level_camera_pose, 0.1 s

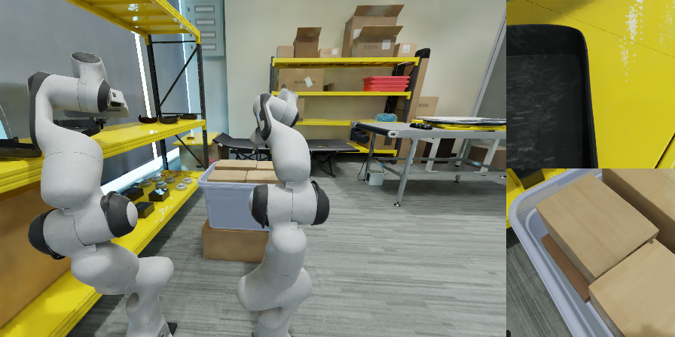R 42 214 963, -40 88 26, 65 7 76, 78. L -623 81 840, -42 72 55, 83 5 56, 13. Camera 943, 0 32 95, 100 0 0
R511553491460588526565507576078 L344520460458572555583505556013

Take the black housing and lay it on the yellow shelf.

L324518466441572536557505582000
